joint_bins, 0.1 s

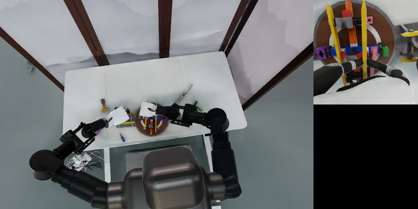R joints 85 -4 -12 69 -97 6 3, 408 70 115, -1 0 -100, 17 99 0, 4, tips -28 137 180, -33 160 188, -34 130 137, -57 133 135, -75 133 133. L joints -82 61 16 -101 109 12 -15, 373 183 174, -1 -15 -99, 29 -95 14, 19, tips 46 131 180, 53 167 189, 48 129 136, 70 130 131, 89 132 128. Camera 40 19 1244, 36 -2 -93, -8 -100 -2

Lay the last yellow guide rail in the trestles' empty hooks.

127 129 127 126 126 126 131 0 128 128 128 128 128 128 128 128 128 128 128 128 128 128 128 128 128 128 128 128 128 128 64 128 128 128 128 128 128 128 128 128 128 128 128 128 128 128
